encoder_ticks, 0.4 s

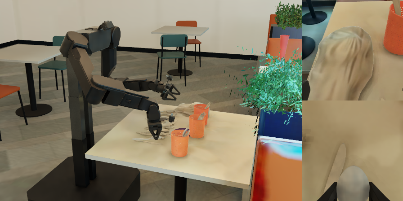R joints -59 40 90 -82 -76 -20 61, 470 -222 54, 9 4 -99, 43 -90 0, 33. L joints -4 -6 2 104 4 1 -32, 440 251 117, 92 5 -38, 4 -100 -2, 99. Camera 1003 -1722 833, -33 88 -34, 94 35 0
1375,2499,3068,1113,1181,1820,2742,33,1998,1985,2074,3236,2096,2059,1680,99

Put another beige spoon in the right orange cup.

1365,2501,3061,1110,1177,1823,2743,26,1998,1985,2074,3236,2096,2059,1680,99
